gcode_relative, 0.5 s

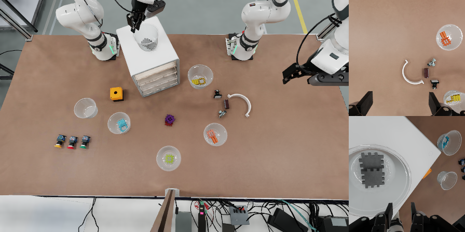R 182 -177 424, 16 -38 -91, 82 -47 33, 34. L 519 492 485, 0 3 -100, -1 -100 -3, 89. Camera 844 38 1050, -31 -2 -95, -1 100 -2

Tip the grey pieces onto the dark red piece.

T1 G91 G1 X-28.8 Y40.4 Z-0.7 A-0.1 B-0.1 C-0.2 S33.8
